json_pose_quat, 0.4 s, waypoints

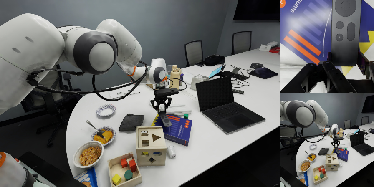R 659 -250 109, -17 -15 -97, -58 81 -3, 46. Camera 23 -415 646, 77 38 -51, 42 -91 -5
{"arm": {"position": [0.659, -0.250, 0.109], "rotation": [0.104, 0.302, -0.946, 0.048], "gripper": 0.046}}

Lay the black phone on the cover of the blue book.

{"arm": {"position": [0.671, -0.273, 0.083], "rotation": [0.111, 0.296, -0.948, 0.031], "gripper": 0.006}}
